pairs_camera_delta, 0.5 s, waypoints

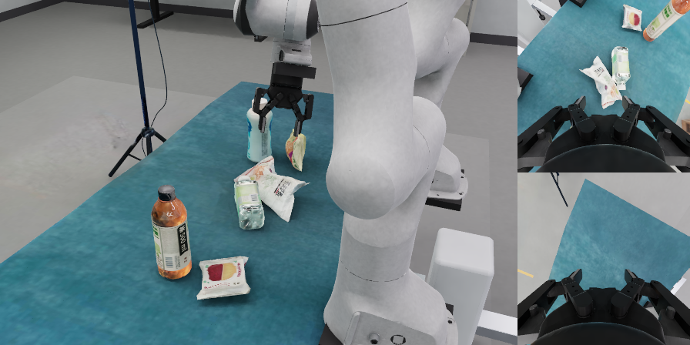R 41 -400 1491, 0 86 52, 100 -3 6, 85. L 50 -100 1214, -13 97 20, -98 -10 -18, 74. Camera 689, 0 -86 -52

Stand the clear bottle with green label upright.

R: position x=+0 y=+0 z=+0 rotation rx=+0.0 ry=+0.0 rz=-0.1 grip=+1 | L: position x=-81 y=+100 z=-79 rotation rx=-5.3 ry=+3.6 rz=-11.1 grip=+1
